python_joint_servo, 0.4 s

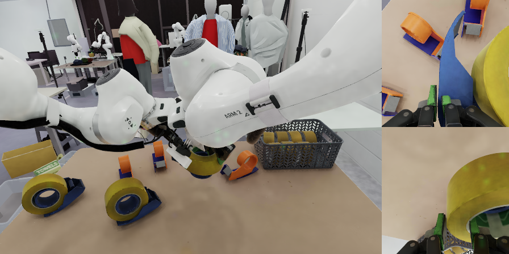R joints 46 -11 0 -127 -23 120 -77, 419 -96 208, 31 -17 -93, 70 71 10, 28. L joints -18 1 -17 -128 -16 163 34, 535 20 184, 40 -40 -83, -81 -58 -11, 4. Camera -93 -56 569, 89 5 -45, 2 -100 -7
right.servo_j([0.795, -0.184, -0.007, -2.208, -0.401, 2.097, -1.342])
right.gripper.move(0.028)
left.servo_j([-0.320, 0.026, -0.296, -2.231, -0.278, 2.841, 0.599])
left.gripper.move(0.004)

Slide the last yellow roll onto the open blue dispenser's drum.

right.servo_j([0.791, -0.155, -0.005, -2.239, -0.424, 2.155, -1.311])
right.gripper.move(0.044)
left.gripper.move(0.000)
